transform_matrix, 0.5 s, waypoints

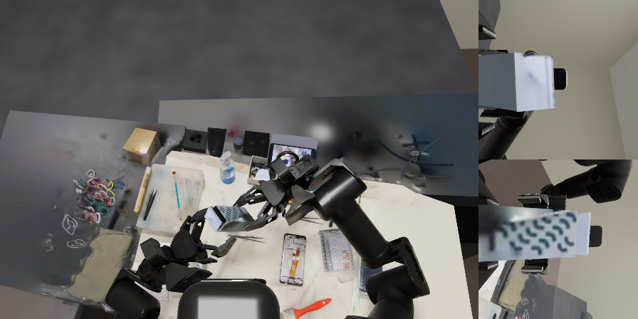R 347 -37 287, -47 85 -26, 88 46 -10, 53. L 328 4 314, 47 -82 32, -88 -46 10, 85. Camera 48 -14 1179, 46 -2 -89, -4 -100 1
right matrix: -0.030 0.884 -0.467 0.347 0.274 0.457 0.847 -0.037 0.961 -0.103 -0.255 0.287; gripper: 0.053
left matrix: -0.065 -0.880 0.471 0.328 0.328 -0.465 -0.822 0.004 0.942 0.101 0.319 0.314; gripper: 0.085

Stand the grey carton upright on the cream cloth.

right matrix: -0.032 0.884 -0.466 0.348 0.280 0.455 0.845 -0.039 0.959 -0.104 -0.262 0.286; gripper: 0.011
left matrix: -0.058 -0.879 0.474 0.331 0.320 -0.466 -0.825 0.001 0.945 0.104 0.309 0.315; gripper: 0.011
